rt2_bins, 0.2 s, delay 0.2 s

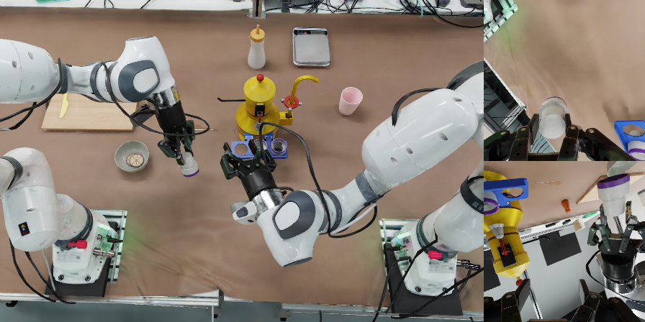R 188 46 291, 90 40 -14, -34 88 33, 69. L 187 199 208, -49 -22 -84, 82 -44 -36, 37. Camera -285 17 1158, 44 2 -90, 3 -100 -1

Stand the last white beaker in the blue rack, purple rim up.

0 128 128 128 128 128 128 47 139 121 140 119 155 132 255
